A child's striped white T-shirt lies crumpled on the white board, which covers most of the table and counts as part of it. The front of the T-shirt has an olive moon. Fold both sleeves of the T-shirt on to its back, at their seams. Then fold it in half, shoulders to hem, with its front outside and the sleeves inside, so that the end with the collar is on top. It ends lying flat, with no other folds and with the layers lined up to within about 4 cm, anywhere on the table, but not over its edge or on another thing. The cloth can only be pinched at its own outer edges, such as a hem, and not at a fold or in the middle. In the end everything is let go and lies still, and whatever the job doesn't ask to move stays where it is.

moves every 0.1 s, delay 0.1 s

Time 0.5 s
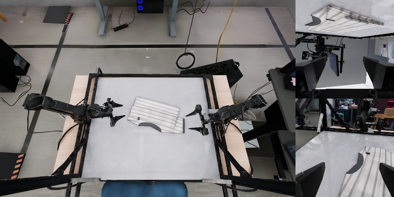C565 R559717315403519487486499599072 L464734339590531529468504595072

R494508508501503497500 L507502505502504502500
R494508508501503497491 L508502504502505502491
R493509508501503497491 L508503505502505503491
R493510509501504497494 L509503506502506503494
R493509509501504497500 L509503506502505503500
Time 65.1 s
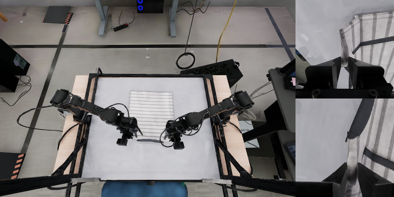C565 R535739294465588468486528595012 L478741297540587472520522596012

R501460543490507504490 L500460542489492497490
R501462544489506504490 L500462545489492497490
R501465544489504503490 L500466545489494497490
R500467543490504502490 L500468544489495498490
R500478531493502502490 L500478531493497499490
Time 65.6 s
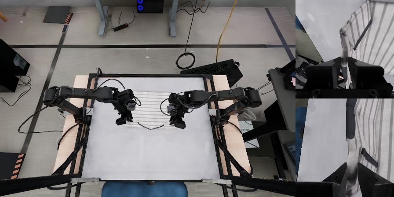C565 R535719318456578456495547588012 L479721320550577460508542591012

R500488518496501501490 L500488518496498499490
R500493511497500500490 L500493511497500499490
R500492512497500501490 L500493512497500499490
R500492513497500501490 L500492513497500500490
R500493513497500501490 L500492513497499500490
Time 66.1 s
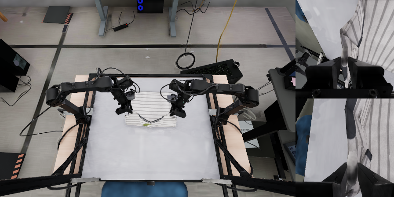C565 R535714326454575452496552585012 L479716328551574457506547588012

R500494510 L500494510
R500496510498500501490 L500496511498500499490
R500497512497500500490 L500498513497500500490
R500498515497500500490 L500498515
R500498514497500500490 L500498514498499500490
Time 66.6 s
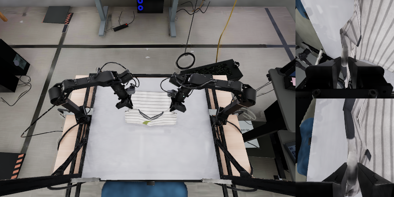C565 R535713333454573449497556583012 L479714334551572454505551586012

R500499510 L500498510
R500500510498500501490 L500500510498499500490
R499500512498500501490 L500501512497500500490
R500501514497500500490 L500501515497499500490
R500500513 L500501513497499500490
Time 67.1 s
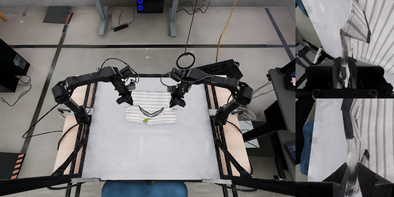C565 R535713338453571447497559581012 L479715340552571452504554584012

R500502513498500500490 L501502513
R500503514498501500490 L500503514498500500490
R499503514497501501490 L500503514497500500490
R499502513 L500503513
R500504512498500500490 L500504512498499500490
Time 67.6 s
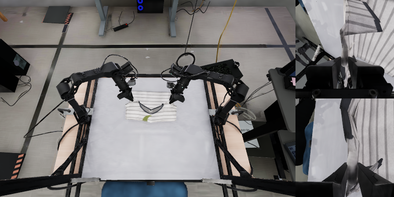C565 R535715346452568444498563578012 L479717347552568449503558581012

R500506512498500500490 L500506512498499501490
R500507512497500500490 L500506512
R500506512 L500506511498500500490
R500506512498501500490 L501506511497499500490
R499507512498501500490 L501507512497499501490
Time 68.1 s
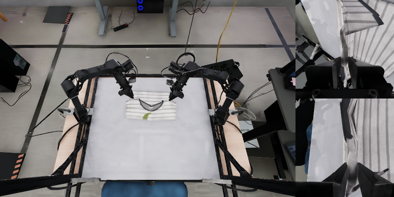C565 R535719352453566442499566575012 L479720353552567447502561579012

R499507512497500499490 L500507512
R500507511 L500507511498500500490
R500508511498500500490 L500508511498499501490
R499508510 L500508511498499501490
R499508511498501500490 L500508511498499501490
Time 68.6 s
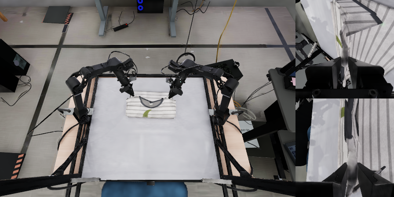C565 R535723357453565440501569573012 L479724358552566446500564577012

R500508510 L500508510
R500508510498501499490 L500508511498499501490
R500509511498500499490 L500509511
R499509511497500500490 L500509511498500501490
R499508510 L501508510497500500490
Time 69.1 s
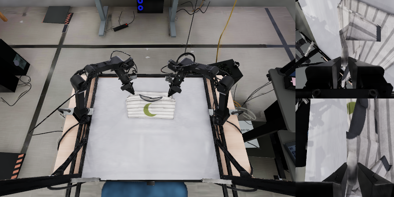C565 R535728363454563438502571570012 L479729364551565444498566575012

R499508510498500500490 L500508509497499501490
R500510510498500499490 L500509509
R500511510 L500510509498500501490
R500510509498501500490 L500510509
R500510509 L501510510499500500490
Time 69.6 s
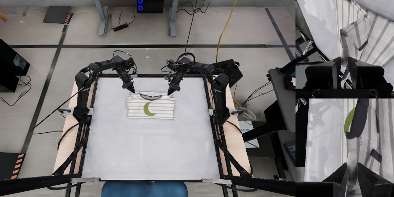C565 R536733367454561436503573568012 L479734368551564442497569573012

R499510509498500500490 L501510509498499501490
R499510509 L500510509
R500510508498500499490 L500510508498500501490
R500505505 L500505505
R499505505 L500505505
